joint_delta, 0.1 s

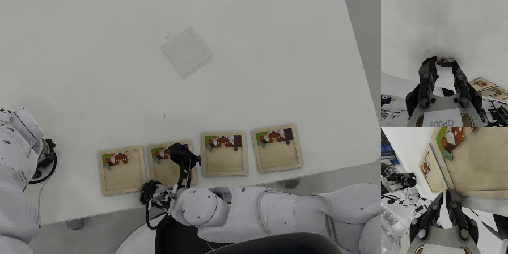R joints -55 -82 -7 -65 57 11 -20, 339 135 15, 43 57 -71, -42 -56 -71, 6. L joints 21 -69 56 -35 -74 18 -37, 451 365 15, -2 2 -100, 52 -86 -3, 34. Camera 131 59 1392, 24 -4 -97, -18 -98 0

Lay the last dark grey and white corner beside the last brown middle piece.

R500500500500500500500501 L460519483420469557551498
